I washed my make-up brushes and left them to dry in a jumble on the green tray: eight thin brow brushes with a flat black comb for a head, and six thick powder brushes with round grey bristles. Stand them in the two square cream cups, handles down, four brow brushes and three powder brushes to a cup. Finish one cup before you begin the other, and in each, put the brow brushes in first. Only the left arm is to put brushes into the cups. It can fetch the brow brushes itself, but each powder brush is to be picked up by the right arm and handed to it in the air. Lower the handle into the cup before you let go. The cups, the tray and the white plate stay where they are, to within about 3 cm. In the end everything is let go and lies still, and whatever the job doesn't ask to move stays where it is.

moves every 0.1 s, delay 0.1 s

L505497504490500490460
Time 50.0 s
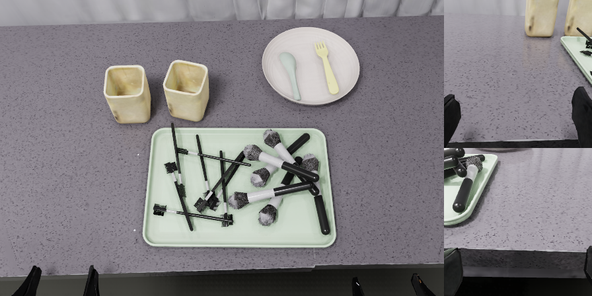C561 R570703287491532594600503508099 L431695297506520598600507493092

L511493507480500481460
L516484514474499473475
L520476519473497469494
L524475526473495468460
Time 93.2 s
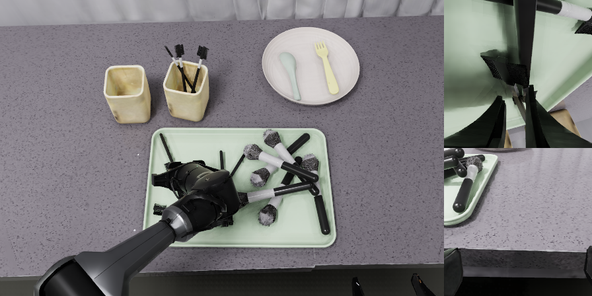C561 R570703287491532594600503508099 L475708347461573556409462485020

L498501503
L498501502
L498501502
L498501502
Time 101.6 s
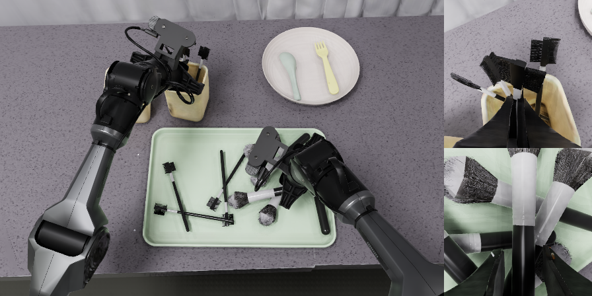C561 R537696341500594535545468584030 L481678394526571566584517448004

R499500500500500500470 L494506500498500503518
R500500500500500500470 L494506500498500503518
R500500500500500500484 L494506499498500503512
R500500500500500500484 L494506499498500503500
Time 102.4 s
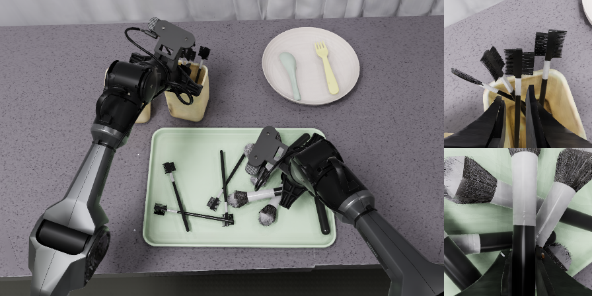C561 R537696341500594535545468583017 L480680394524573564583518448021

R500491499 L496498491
R500480499 L493495484
R500468499 L492488480
R485461502510500508490 L492481469505500496500
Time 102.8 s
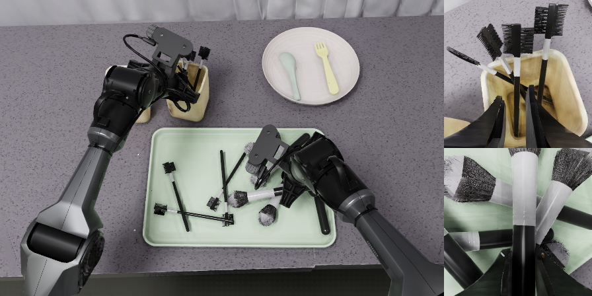C561 R537691341501593536546468583017 L477681387523575562583518447021

R471460504519500516490 L493477460506501494500
R459461506525500524490 L502472456511501488500
R453462509527500528490 L510469455514501482500
R453462509527500531490 L517466459518499477524
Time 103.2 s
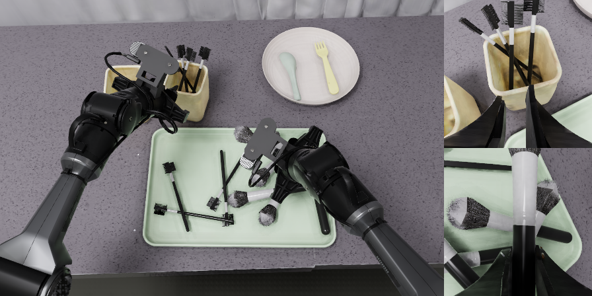C561 R527685342483581556554461574017 L476672372531565570585514449027

R455460510527500533490 L521465461520498474524
R457457508526498535490 L521465466520496472512
R458453507525497535490 L518465470519494471500
R460449504524495537490 L515466473518493470500
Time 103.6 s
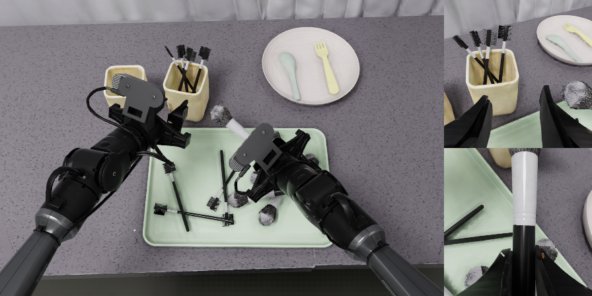C561 R517681344463561570566463566017 L481661360542541581588502453045

R462446501523493539490 L512466475516492470500
R467444498523491540490 L515467476514494468500
R468443495521489541490 L518468476513495467500
R475449494519489535490 L521474480509498472500
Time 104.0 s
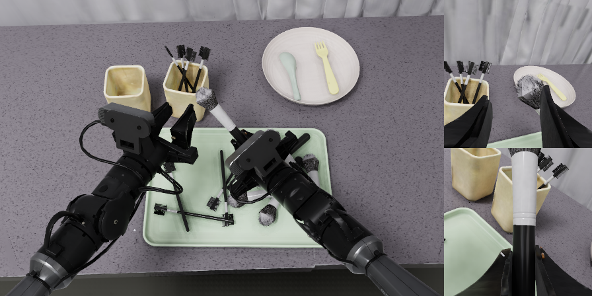C561 R507674344442529576574477564017 L485649350546512588588481457045

R483456496515491529490 L521481484507500478500
R491467498511494521490 L517490491504501486500
R495472499508495516490 L514497496502501491500
R497476499507497511490 L509502500500501495500
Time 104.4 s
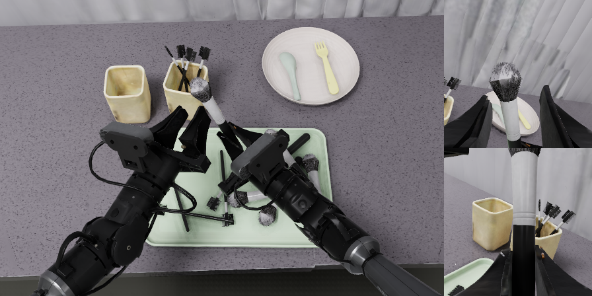C561 R503668344433509574573487568017 L490642344547497588582466455045

R497479499506498509490 L506505502
R498480500506499508490 L505506503
R498480500505499507490 L505506503
R499480500505499507490 L505506503
